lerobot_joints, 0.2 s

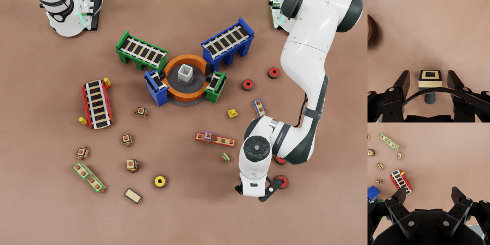R joints -1 0 -6 -84 -1 85 1, 546 -591 517, 1 -2 -100, -14 -99 2, 88. L joints -25 62 1 -63 14 129 -72, 747 255 27, 16 14 -98, 64 -77 0, 56. Camera 859 22 1059, -33 -1 -94, 0 100 -1
{"right_j1.pos": -0.7, "right_j2.pos": 0.4, "right_j3.pos": -5.9, "right_j4.pos": -83.8, "right_j5.pos": -0.8, "right_j6.pos": 85.0, "right_j7.pos": 1.3, "right_grip.pos": 100, "left_j1.pos": -24.7, "left_j2.pos": 61.8, "left_j3.pos": 1.1, "left_j4.pos": -62.5, "left_j5.pos": 13.9, "left_j6.pos": 128.8, "left_j7.pos": -72.0, "left_grip.pos": 64}

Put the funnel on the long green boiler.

{"right_j1.pos": -0.7, "right_j2.pos": 0.4, "right_j3.pos": -5.9, "right_j4.pos": -83.8, "right_j5.pos": -0.8, "right_j6.pos": 85.0, "right_j7.pos": 1.3, "right_grip.pos": 100, "left_j1.pos": -24.2, "left_j2.pos": 62.6, "left_j3.pos": 0.8, "left_j4.pos": -61.5, "left_j5.pos": 13.7, "left_j6.pos": 128.7, "left_j7.pos": -71.0, "left_grip.pos": 63}
